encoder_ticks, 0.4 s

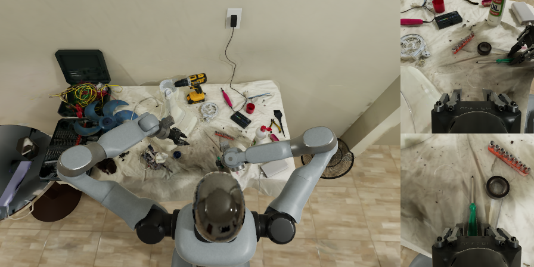R joints -135 -60 85 124 152 -10 53, 392 -48 24, 33 13 -93, 36 -93 0, 34. L joints 112 35 -62 -106 -80 26 35, 474 137 131, 19 -54 -82, -94 -34 1, 42. Camera -160 33 1273, 51 3 -86, 2 -100 -2
512,1361,3011,3463,3777,1932,2651,34,3319,2450,1340,847,1135,2344,2446,42

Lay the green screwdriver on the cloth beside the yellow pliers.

477,1368,3026,3452,3755,1928,2664,34,3319,2450,1340,847,1135,2344,2446,42
